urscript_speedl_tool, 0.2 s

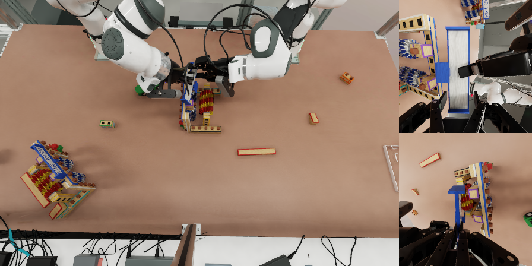R -40 640 431, 46 85 27, -88 41 23, 7. L -22 642 483, -88 42 23, -42 -91 1, 62. Camera 935, 0 95 32, 100 0 0

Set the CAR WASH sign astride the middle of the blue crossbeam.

speedl(in_tool([0.002, 0.000, -0.003, 0.00, 0.00, 0.00]), a=5) # right
rq_move(254) # right
speedl(in_tool([-0.002, 0.005, -0.007, 0.00, 0.00, 0.01]), a=5) # left
rq_move(73) # left
